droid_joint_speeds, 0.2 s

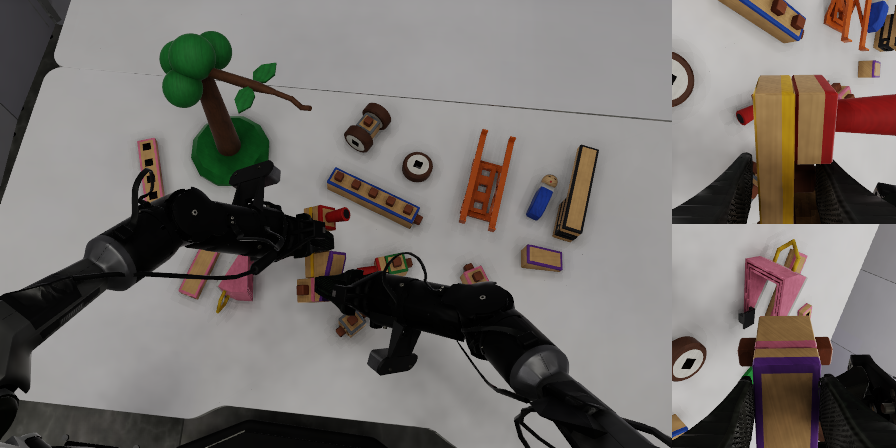R joints 30 98 -50 -92 -36 -51, 278 6 166, 19 79 -58, -25 61 75, 31. L joints -27 99 -63 -50 36 4, 335 40 164, 23 -63 -75, 3 -76 65, 31. Camera 108 -23 870, 34 5 -94, 15 -99 0

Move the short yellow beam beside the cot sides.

[0.00, 0.00, 0.01, 0.02, 0.01, -0.02, 0.81, -0.02, -0.01, 0.01, 0.00, -0.02, 0.00, 0.85]
